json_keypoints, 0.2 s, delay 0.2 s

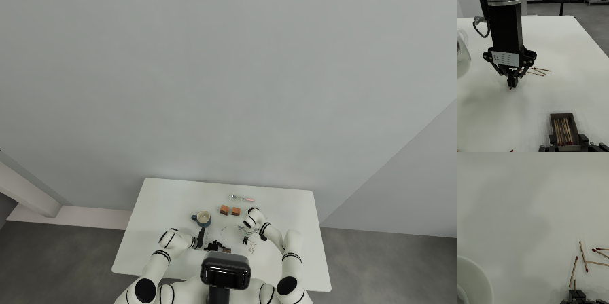R 319 -157 7, 0 0 -100, -94 33 0, 2. L 251 -17 16, -6 -78 -62, -100 8 1, 31. Camera -43 -13 1319, 62 -3 -79, -1 -100 3
{"right": {"points": [318.2, -156.8, 127.0, 328.8, -160.4, 7.1, 308.3, -153.3, 7.0]}, "left": {"points": [259.1, 76.9, 90.0, 225.8, -15.0, 15.9, 277.0, -19.0, 15.6]}}

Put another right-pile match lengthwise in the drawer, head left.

{"right": {"points": [316.2, -155.1, 136.5, 326.0, -158.3, 16.5, 307.0, -152.0, 16.5]}, "left": {"points": [259.2, 77.0, 89.9, 226.6, -15.1, 15.9, 276.2, -19.0, 15.6]}}
